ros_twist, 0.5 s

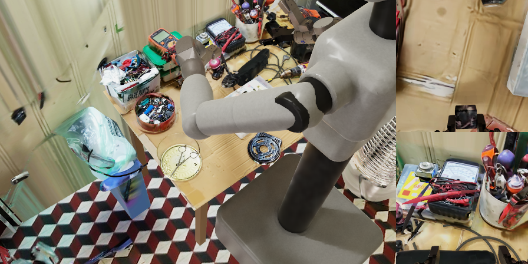R 468 -232 159, 80 12 -58, 15 -99 1, 70. L 483 111 51, 4 -13 -99, -98 -21 -1, 25. Camera -252 703 1239, 43 -35 -83, -63 -77 1

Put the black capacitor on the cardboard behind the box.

right_twist: {linear: {x: 0.000, y: 0.000, z: 0.000}, angular: {x: 0.00, y: 0.00, z: 0.00}}
right_gripper: {position: 0.070}
left_twist: {linear: {x: 0.006, y: 0.004, z: -0.042}, angular: {x: 0.00, y: 0.00, z: 0.00}}
left_gripper: {position: 0.013}
